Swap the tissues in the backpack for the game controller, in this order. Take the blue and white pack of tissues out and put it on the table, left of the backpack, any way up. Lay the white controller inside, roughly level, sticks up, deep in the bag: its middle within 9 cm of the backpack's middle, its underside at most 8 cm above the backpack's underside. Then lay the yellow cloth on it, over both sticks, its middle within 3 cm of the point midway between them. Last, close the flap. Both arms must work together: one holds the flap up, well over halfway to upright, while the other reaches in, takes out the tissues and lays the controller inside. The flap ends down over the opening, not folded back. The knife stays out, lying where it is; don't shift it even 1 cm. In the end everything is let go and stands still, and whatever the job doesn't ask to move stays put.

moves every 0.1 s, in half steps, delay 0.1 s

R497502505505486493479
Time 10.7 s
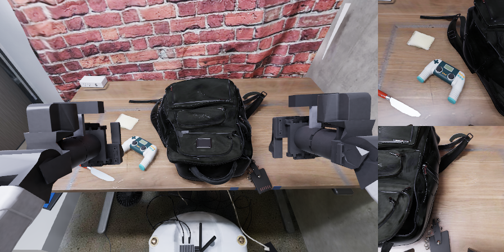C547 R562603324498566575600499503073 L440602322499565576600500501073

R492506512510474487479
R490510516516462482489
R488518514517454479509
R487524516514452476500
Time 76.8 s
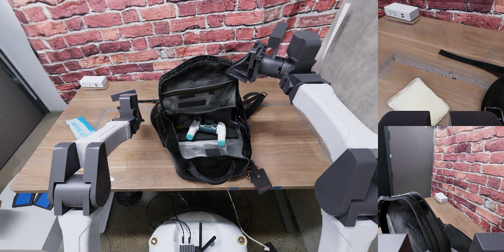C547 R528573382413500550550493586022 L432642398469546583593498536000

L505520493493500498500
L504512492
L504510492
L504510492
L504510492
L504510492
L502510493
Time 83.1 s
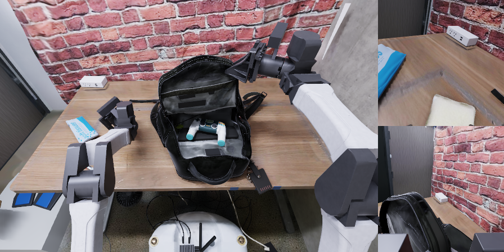C547 R528573382413500550550493586022 L409647403432526569565477573074

hold
hold
hold
hold
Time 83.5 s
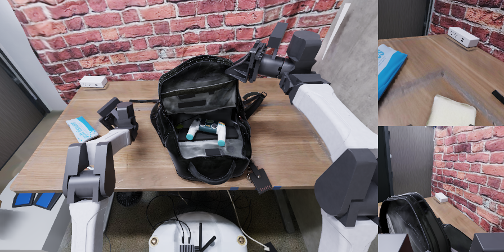C547 R528573382413500550550493586022 L409647403431524568564477573074

hold
hold
L497504500
hold
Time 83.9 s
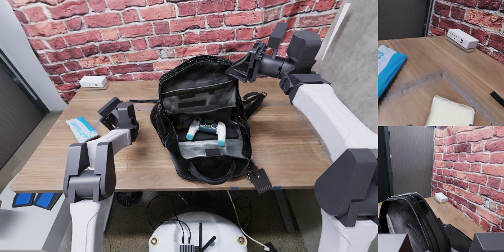C547 R528573382413500550550493586022 L409646403431524568564476573074

L502514496493502495500
L507526492488504489500
L508536488484504487500
L512540486483504485500
L511532491486506488500
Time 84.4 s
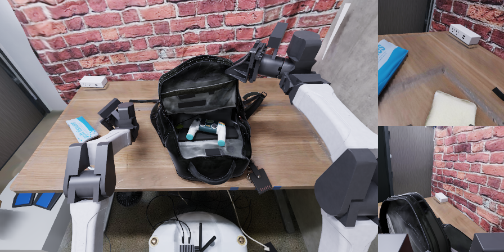C547 R528573382413500550550493586022 L410650402431529567562476574074

L512522496490508490500
L517514505491514492500
L523510513492520493500
L527508514492524493500
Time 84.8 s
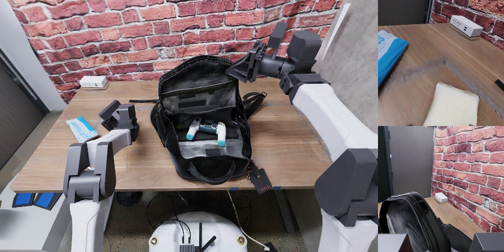C547 R528573382413500550550493586022 L411652401433532567563476574074

L532508518492528493500
L535512515486536501500
L538514516478544507500
L538518513472548512500
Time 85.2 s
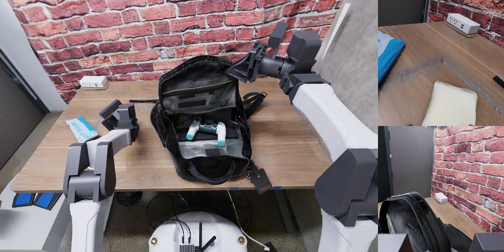C547 R528573382413500550550493586022 L412652402437533570568481571074

L536520510468550515500
L534524504467548516500
L532528498466544515500
L529526498472536510500
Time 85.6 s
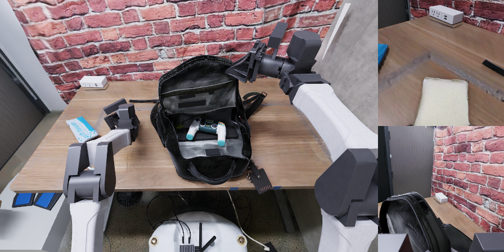C547 R528573382413500550550493586022 L414654402445536575580496560074

L523522497480526503500
L522520498483522498500
L520518497486518496500
L520518497486518496500
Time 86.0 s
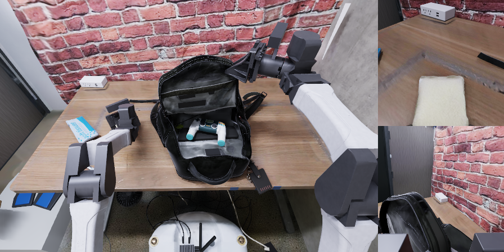C547 R528573382413500550550493586022 L415654402447537576582500557074

L520518497486518496500
L520518497486516496500
L520518497486516496500
L520518497486516496485
L520518497486516496485
L519520495486516496490
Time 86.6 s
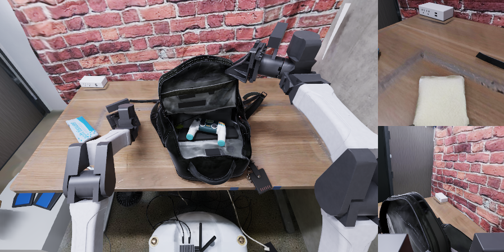C547 R528573382413500550550493586022 L415654403448537577583500556068

L518518493486514496491
L516518495486514496491
L518518493486514496490
L518518493486514496490
L518518493486514496490
L509496505497512502490
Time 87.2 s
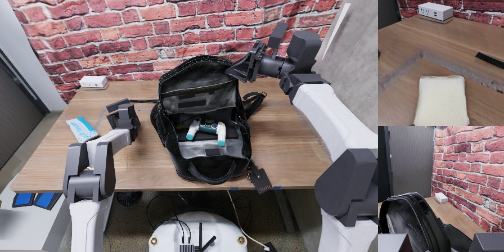C547 R528573382413500550550493586022 L415654403448537577583501556068

L501472517507510509490
L502472519506510508490
L501474514505508506490
L502482512504508505490
L502484509502506503490
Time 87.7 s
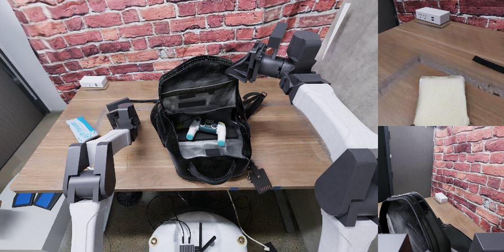C547 R528573382413500550550493586022 L415653404449534579584501554068

L502486509502506503490
L503488508500506503490
L503488508500506503490
L503490508500506503490
L503490508500506503490
L503488508501506502490
L503490508501506502490
L503490508501506502490
L503490508501506502490
L503490508500506503490
L502490506500506503490
L502490506
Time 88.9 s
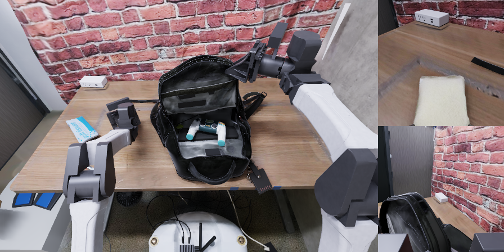C547 R528573382413500550550493586022 L415652404449534579585501553068

L502490506
L502490506
L502490506
L502490506
L502490506
L501490504
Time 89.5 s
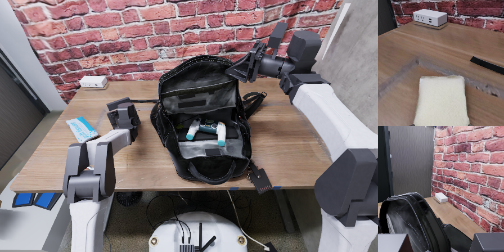C547 R528573382413500550550493586022 L416652404450534580585502552068

L499490506
L498490504
L498490504
L497492502
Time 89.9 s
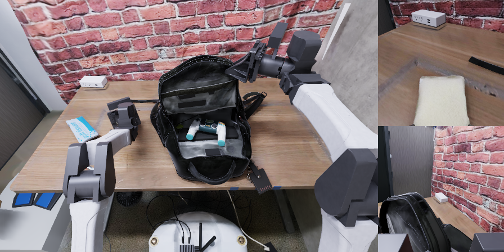C547 R528573382413500550550493586022 L416652405451534580586503551068

L497492502
L504460492
L511428481
L516398469
L520368461
L527354453507500499490
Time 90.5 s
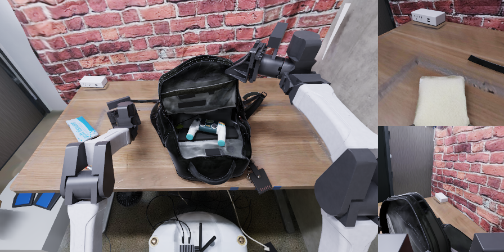C547 R528573382413500550550493586022 L418646402452535580586504550068

L531362442506502498490
L534400424502506499490
L538434416497510500490
L541456414494514499490
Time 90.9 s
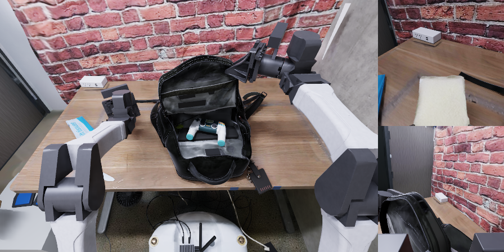C547 R528573382413500550550493586022 L423629393455533583588502547068

L543458420497518500490
L546448423502518499490
L547436421504520499490
L534438447509514498490
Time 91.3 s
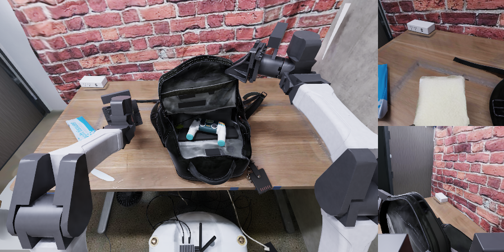C547 R528573382413500550550493586022 L430627380462538585592504539068

L536438449509514498490
L536446443507516499490
L543454422504518499490
L534456443504514499490
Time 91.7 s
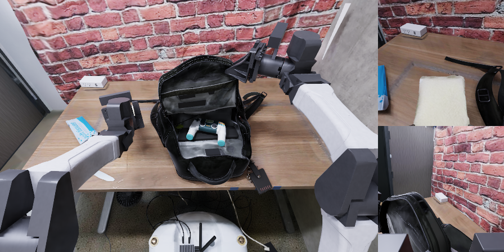C547 R528573382413500550550493586022 L436622371470537588595503532068

L534452443504514499490
L536454436504514499490
L541462416500518500490
L533470435500514500490
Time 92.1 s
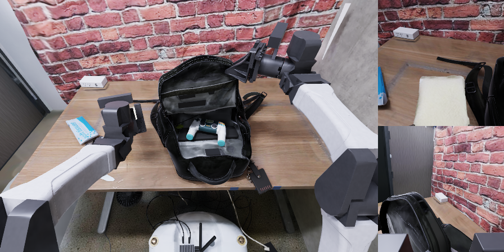C547 R528573382413500550550493586022 L441616363476534591597502525068

L533470435499514498490
L532476428497514500490
L539480410493516501490
L531482429494514502490
